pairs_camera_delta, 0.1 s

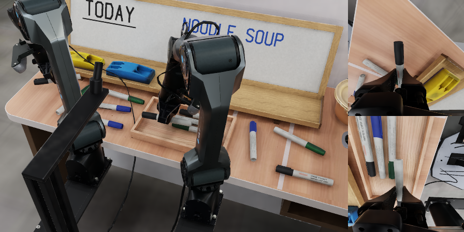R -19 5 1029, -16 69 70, -26 66 -71, 15. L -356 -115 1170, 18 68 71, -25 -67 70, 16. Camera 765, 0 -73 -68

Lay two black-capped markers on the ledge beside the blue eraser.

R: position x=+18 y=-41 z=+1 rotation rx=+2.2 ry=+0.9 rz=+0.0 grip=-15 | L: position x=+30 y=-27 z=-19 rotation rx=+2.6 ry=+2.4 rz=+2.7 grip=-16
